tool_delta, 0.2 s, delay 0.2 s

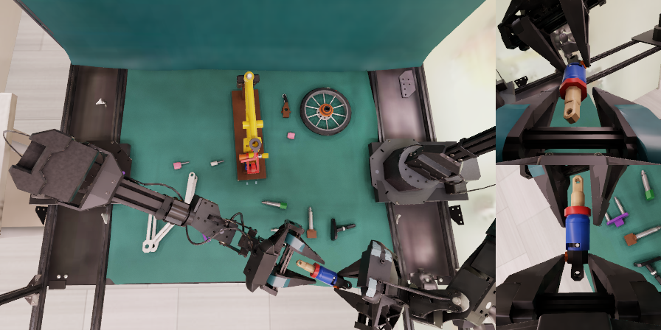R 204 566 -123, -53 85 -3, 38 27 88, 25. L 154 576 -100, 92 3 -40, -39 23 -89, 39. Camera 793, 2 97 22, 100 -2 0

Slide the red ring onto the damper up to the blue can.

R500500500500500500475 L505500502499502497499
